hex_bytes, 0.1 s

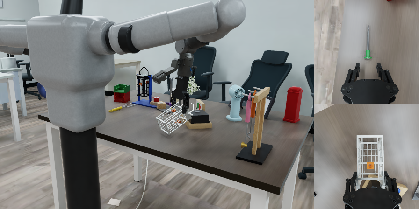R 91 305 1086, -11 99 3, -56 -9 83, 64. L -426 357 1476, 25 86 44, 87 -1 -48, 44. Camera 417, 0 26 97, 100 0 0

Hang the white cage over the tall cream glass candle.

7F48E97E07D777A7B4B078008008008008008006A4
